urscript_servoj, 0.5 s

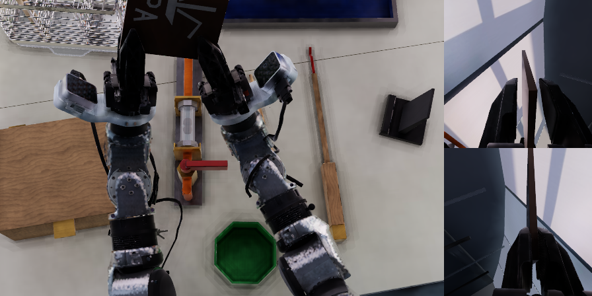R joints -54 -1 9 43 90 -7 55, 416 -22 299, 49 28 83, 85 6 -52, 6. L joints -57 -7 21 35 -61 4 -47, 425 58 326, 51 -19 84, -86 -7 51, 21. Camera 72 8 930, 32 -5 -95, -16 -99 0
servoj([-0.9486, -0.0143, 0.1519, 0.7437, 1.5688, -0.1173, 0.9564]) # right
rq_move(236) # right
servoj([-0.9885, -0.1247, 0.3707, 0.6033, -1.0694, 0.0703, -0.8287]) # left
rq_move(189) # left

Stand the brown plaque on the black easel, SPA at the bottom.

servoj([-0.9485, -0.0143, 0.1514, 0.7462, 1.5688, -0.1173, 0.9594]) # right
rq_move(255) # right
servoj([-0.7330, -0.1149, 0.3158, 0.3492, -1.0433, 0.1749, -0.7824]) # left
rq_move(167) # left
